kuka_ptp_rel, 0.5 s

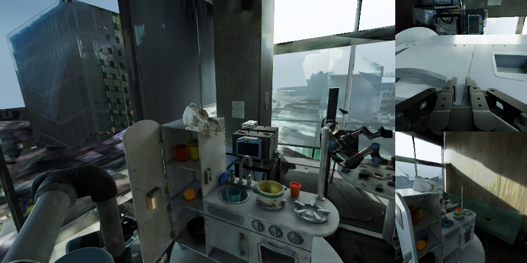R joints -123 -8 98 -244 -153 -66, 376 426 -93, 97 -14 -21, 20 -3 98, 15. Camera -84 -367 585, 77 60 -24, 60 -80 -7

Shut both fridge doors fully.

PTP_REL {A1 -2.27, A2 0.26, A3 2.82, A4 -4.84, A5 2.05, A6 -2.02}
GRIP(15.2)
